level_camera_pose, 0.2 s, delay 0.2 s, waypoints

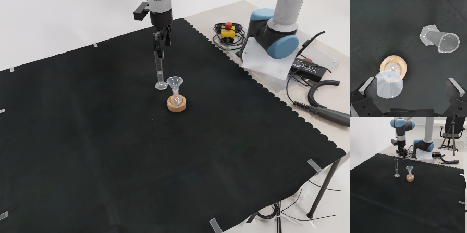R -62 487 754, 0 100 -3, 26 2 97, 85. Camera 720, -3 76 65, 100 5 0
R484622439500600497526502597085

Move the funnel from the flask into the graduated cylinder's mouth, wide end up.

R493637424501599486526513596085
